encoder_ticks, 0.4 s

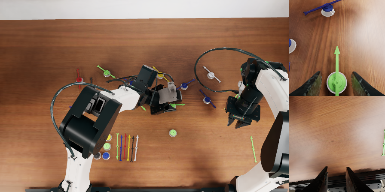R joints -8 103 70 -76 -4 12, 239 -268 95, -31 10 -95, -33 -94 1, 23. L joints -30 123 65 -2 40 46, 336 -72 21, 2 -76 -65, -100 -3 1, 39. Camera 9 28 897, 38 1 -92, 0 -100 -1
1957,3216,2847,1179,2008,2179,23,1706,3446,2792,2027,2499,2575,39

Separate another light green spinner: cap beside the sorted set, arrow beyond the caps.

1957,3216,2847,1178,2008,2180,24,1711,3450,2794,2021,2504,2580,40
